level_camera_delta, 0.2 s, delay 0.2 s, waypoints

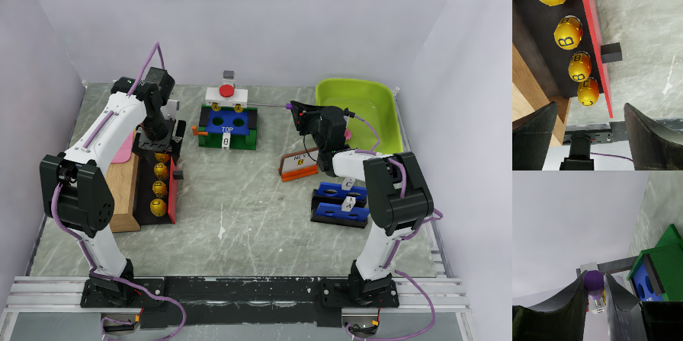R 145 767 679, -20 22 96, -1 97 -22, 16. L -222 780 491, 1 99 14, 99 0 -11, 70. Camera 946, 3 86 51, 100 -4 0

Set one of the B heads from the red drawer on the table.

R500501500500500500493 L480504510527479499499
